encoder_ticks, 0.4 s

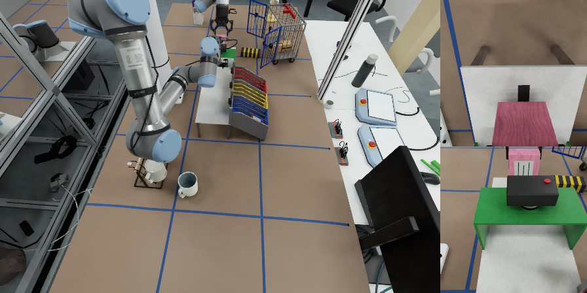R joints 31 -72 116 -51 120 -3, 337 -79 247, 1 64 -77, 100 -1 1, 81. L joints -41 -96 -122 -122 -128 -166, 349 233 233, -1 -47 -88, 100 -2 0, 71. Camera 436 -1135 1007, -4 57 -82, 100 7 0
2404,1232,3370,1467,3412,2013,81,1582,958,664,660,591,160,71

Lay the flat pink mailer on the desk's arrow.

2404,1232,3370,1467,3412,2013,81,1587,960,666,656,594,158,31
